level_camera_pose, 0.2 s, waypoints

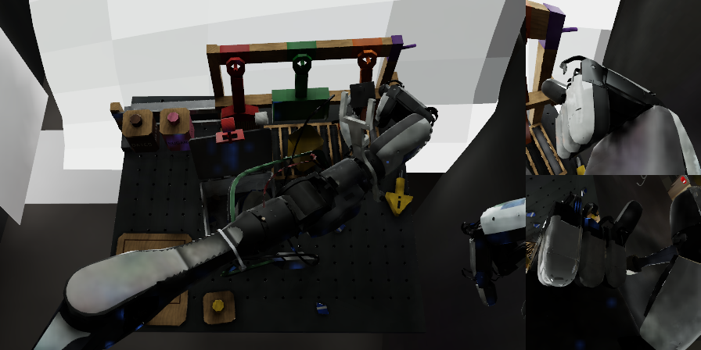R 306 685 137, -51 4 -86, 74 -49 -46, 31, tips 51 107 74, 54 52 79, 28 80 14, 41 79 -2, 54 79 -14. L 157 681 459, -6 58 81, 98 -14 17, 23, tips 39 -98 73, 39 -49 75, 23 -73 15, 37 -72 0, 53 -72 -12. Camera 851, -2 90 43, 100 2 0
R576671284449504414574451454031t500500500i500500500m500500500r500500500l500500500 L539670365494558581598486517023t500500500i500500500m500500500r500500500l500500500

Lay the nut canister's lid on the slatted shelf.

R576671284450503414575452455029i500501500 L533671356502564577596478516029i500499500
